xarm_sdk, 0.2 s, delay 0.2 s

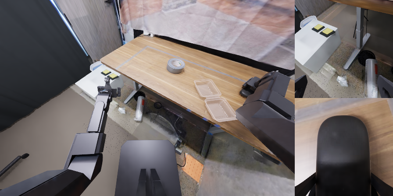R 568 -698 20, 28 -35 -89, -78 -62 0, 64. L 615 285 -34, 85 10 -52, 3 -99 -15, 100. Base. Camera 223 26 471, 52 -2 -85, -1 -100 2
right.set_servo_cartesian([568.4, -698.3, 19.6, 180.0, -26.7, -51.4])
right.set_gripper_position(541)
left.set_servo_cartesian([615.1, 284.7, -34.3, -163.4, -57.3, -12.5])
left.set_gripper_position(846)
base.move(0.0, 0.0, 0.0)

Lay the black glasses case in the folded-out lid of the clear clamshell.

right.set_servo_cartesian([565.5, -695.2, 24.5, 180.1, -25.2, -51.6])
right.set_gripper_position(195)
left.set_servo_cartesian([615.1, 284.7, -34.2, -163.4, -57.3, -12.5])
left.set_gripper_position(844)
